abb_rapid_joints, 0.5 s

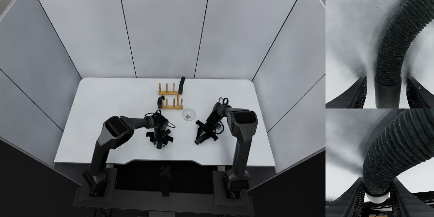R joints 5 123 -63 30 65 29, 259 -192 19, -39 43 -81, -74 -67 -1, 28. L joints -46 122 -73 -3 51 -33, 232 33 16, -11 3 -99, -21 -98 0, 46. Camera -196 -11 1059, 53 3 -85, 2 -100 -2
T_ROB_R: MoveAbsJ [4.8,123.0,-63.2,29.8,64.8,28.6], vmax, fine, tool0;
T_ROB_R: g_MoveTo 27.9;
T_ROB_L: MoveAbsJ [-46.3,122.4,-72.8,-3.3,51.4,-32.8], vmax, fine, tool0;
T_ROB_L: g_MoveTo 46.1;

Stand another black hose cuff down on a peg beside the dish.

T_ROB_R: MoveAbsJ [-0.1,121.6,-71.0,40.8,67.2,21.3], vmax, fine, tool0;
T_ROB_R: g_MoveTo 16.7;
T_ROB_L: g_MoveTo 45.7;
